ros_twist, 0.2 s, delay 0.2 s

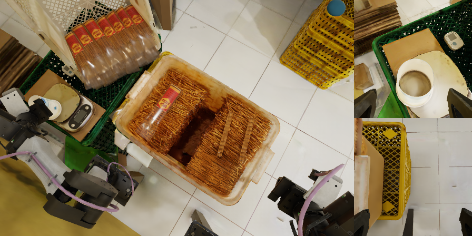R 277 -270 305, 49 1 -87, 0 -100 -1, 90. L 71 559 181, 35 67 -65, 88 -47 0, 69. Camera 151 14 925, 20 13 -97, 53 -85 -1

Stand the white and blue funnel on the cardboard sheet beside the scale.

right_twist: {linear: {x: 0.000, y: 0.000, z: 0.000}, angular: {x: 0.00, y: 0.00, z: 0.00}}
right_gripper: {position: 0.090}
left_twist: {linear: {x: 0.049, y: 0.074, z: -0.062}, angular: {x: 0.46, y: -0.22, z: 0.01}}
left_gripper: {position: 0.068}
